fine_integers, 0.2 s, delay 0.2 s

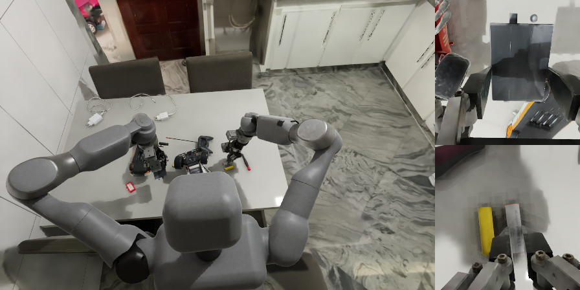R 494 -116 20, -9 33 -94, 97 25 -1, 14. L 409 213 162, 0 1 -100, -24 97 1, 55. Camera -143 -23 1163, 55 -3 -84, -8 -100 -1
49359,-11615,1959,-17451,-22499,-2997,1369,40949,21348,16169,3803,-31164,-85,5511

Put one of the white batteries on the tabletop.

49436,-11634,1659,-17552,-22384,-3045,2869,40938,21336,16162,3801,-31163,-87,1388
